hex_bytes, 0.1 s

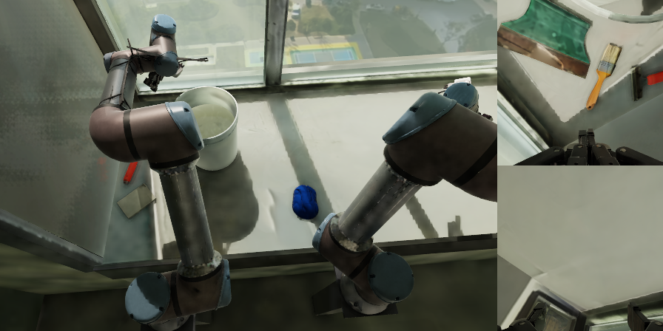R 729 840 646, 60 72 34, -68 25 69, 87. L -402 900 859, -39 92 -1, -40 -18 -90, 3. Camera 1121, -2 88 48, 100 2 0

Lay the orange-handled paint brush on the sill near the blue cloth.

80080080080080080000084585796084286B890FAC
